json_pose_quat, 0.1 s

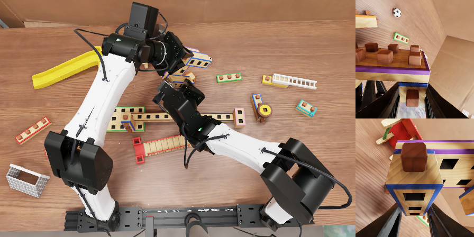R 398 6 149, 91 3 -42, 37 -55 75, 31. L 431 1 258, 27 -71 -65, 38 -54 75, 31. Camera 27 32 872, 34 0 -94, -2 -100 -1
{"right": {"position": [0.398, 0.006, 0.149], "rotation": [0.245, 0.738, 0.408, 0.479], "gripper": 0.031}, "left": {"position": [0.431, 0.001, 0.258], "rotation": [0.415, 0.877, 0.239, 0.041], "gripper": 0.031}}

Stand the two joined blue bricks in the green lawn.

{"right": {"gripper": 0.053}, "left": {"position": [0.431, 0.001, 0.257], "gripper": 0.000}}
